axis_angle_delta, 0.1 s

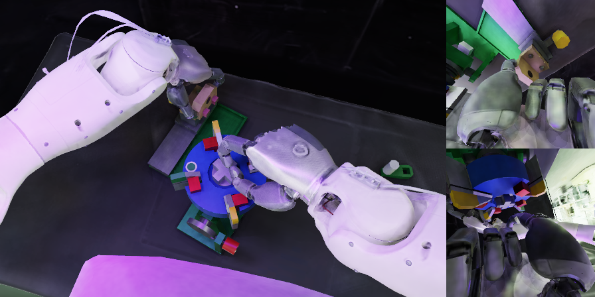R 383 46 251, -1 67 -74, -88 -35 -31, 0, tips -35 -93 188, -35 -95 192, -21 -75 99, -2 -79 92, 15 -87 82. L 574 150 110, -2 0 -100, 96 -28 -1, 70, tips -57 59 200, -57 143 201, -20 75 102, 0 77 96, 19 83 84. Camera 187 3 796, 38 9 -92, 24 -97 0

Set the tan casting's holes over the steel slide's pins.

right position: 0.0 0.0 0.0; rotation: -0.12 0.73 0.68 0.1; thumb: 0.0 0.0 0.0; index: 0.0 0.0 0.0; little: 0.0 0.0 0.0
left position: 0.0 0.1 -0.1; gripper: 8.6; thumb: -0.2 -0.4 0.0; index: -0.1 0.3 0.0; middle: 0.0 0.0 0.0; ring: 0.0 0.0 0.0
